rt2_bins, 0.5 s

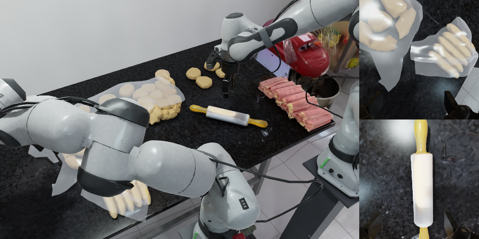R 460 -66 183, -10 0 -100, 64 -77 -6, 88. L 463 701 229, -20 -30 -93, -78 -54 33, 88. Camera -327 629 1057, 61 -34 -72, -49 -87 0

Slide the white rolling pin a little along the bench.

0 117 119 128 126 117 130 0 128 128 128 128 128 128 0
